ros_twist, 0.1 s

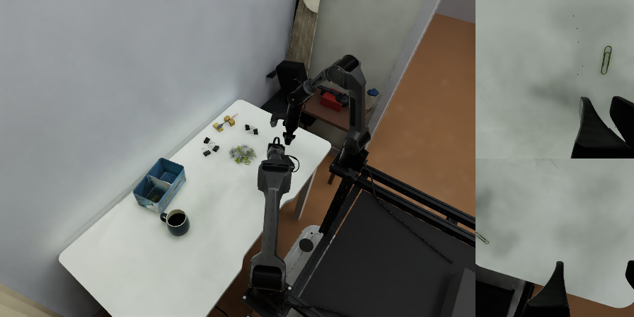R 282 -332 123, -1 4 -100, 34 -94 -4, 69. L 233 -116 45, 0 -2 -100, -90 44 -1, 25. Camera -98 575 1120, 38 -51 -77, -80 -60 0

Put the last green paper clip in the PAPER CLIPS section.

right_twist: {linear: {x: 0.000, y: 0.000, z: 0.000}, angular: {x: 0.00, y: 0.00, z: 0.00}}
right_gripper: {position: 0.070}
left_twist: {linear: {x: -0.001, y: 0.001, z: 0.003}, angular: {x: 0.01, y: 0.03, z: 0.00}}
left_gripper: {position: 0.026}
